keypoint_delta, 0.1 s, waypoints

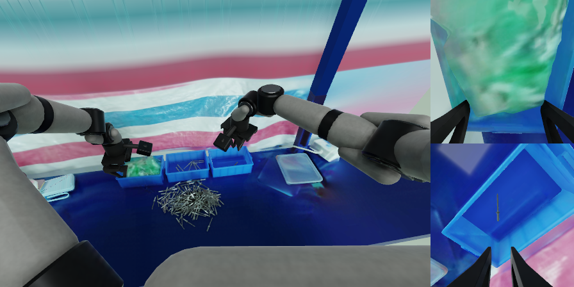R 74 526 503, 0 100 0, -80 0 60, 18. L -307 574 446, 0 100 0, 9 0 -100, 69. Base. Camera 618, 0 71 70, 100 0 0

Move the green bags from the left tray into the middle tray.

R502500499501501500494499505 L502506500500499503500500492 B500500500
